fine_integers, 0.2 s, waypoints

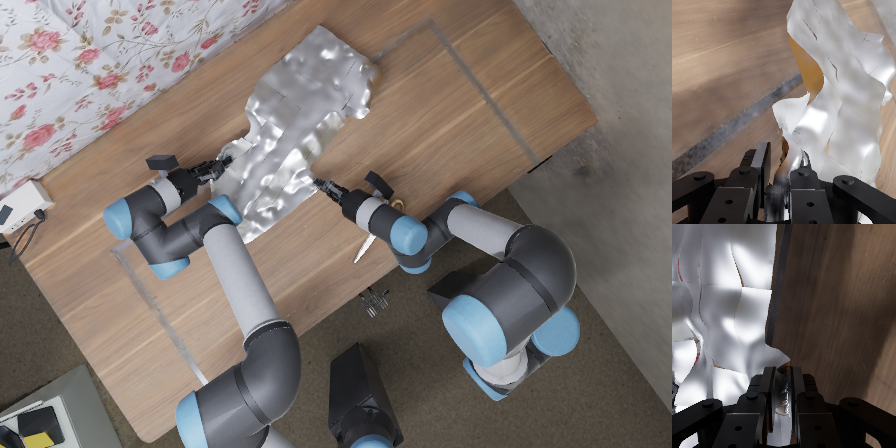R 571 -31 122, 77 27 -58, -54 -19 -82, 9. L 752 124 148, 5 -84 -55, -52 -49 70, 9. Camera 412 47 1429, 5 -4 -100, -59 -81 0
57052,-3071,12215,-18539,13113,-6827,900,75207,12416,14838,20986,-5613,3725,921

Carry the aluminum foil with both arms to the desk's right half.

57322,-4674,12272,-18582,13005,-6793,0,75065,10876,15123,21071,-5480,3731,0
